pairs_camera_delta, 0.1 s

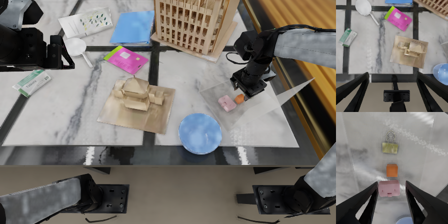R 296 -77 604, 13 43 89, 47 77 -44, 58. L -279 -110 350, 1 5 100, 100 -3 -1, 98. Camera 556, 0 -50 -87

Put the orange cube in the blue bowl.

R: position x=+5 y=+3 z=+5 rotation rx=-0.3 ry=+1.0 rz=-0.8 grip=-1
